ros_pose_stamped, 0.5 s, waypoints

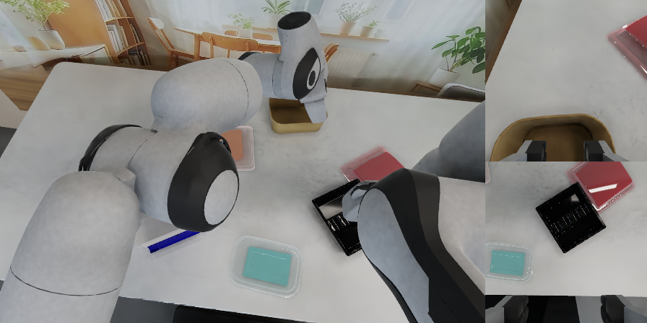R 332 -223 290, -1 0 -100, 6 -100 0, 54. L 742 -124 94, 7 -38 -92, -99 -16 -1, 27. Camera 137 2 768, 49 7 -87, 16 -99 1
right_pose: {position: {x: 0.3319, y: -0.2230, z: 0.2904}, orientation: {x: 1.000, y: 0.028, z: -0.006, w: 0.000}}
right_gripper: {position: 0.0536}
left_pose: {position: {x: 0.7415, y: -0.1244, z: 0.0942}, orientation: {x: 0.744, y: -0.638, z: 0.153, w: 0.123}}
left_gripper: {position: 0.0274}

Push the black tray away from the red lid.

right_pose: {position: {x: 0.3639, y: -0.2369, z: 0.2021}, orientation: {x: 0.989, y: 0.139, z: -0.048, w: 0.007}}
right_gripper: {position: 0.0544}
left_pose: {position: {x: 0.6972, y: -0.1159, z: 0.1178}, orientation: {x: 0.766, y: -0.614, z: 0.148, w: 0.117}}
left_gripper: {position: 0.0271}
